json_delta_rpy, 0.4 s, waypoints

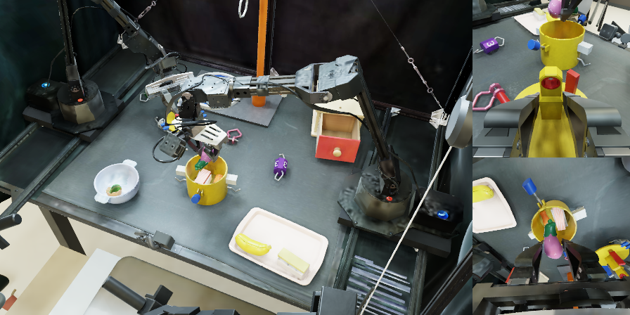R -98 -22 128, 3 -10 -99, 29 95 -9, 36. L 53 132 102, -59 -71 -39, -77 64 0, 24. Camera -772 -386 948, 62 26 -74, 39 -92 0

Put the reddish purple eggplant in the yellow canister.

{"right": {"position": {"x": -3.6, "y": 4.6, "z": 6.9}, "rotation": {"roll": 1.9, "pitch": 1.3, "yaw": 0.9}, "grip": 0.47}, "left": {"position": {"x": 0.1, "y": -0.2, "z": 0.1}, "grip": 0.00}}
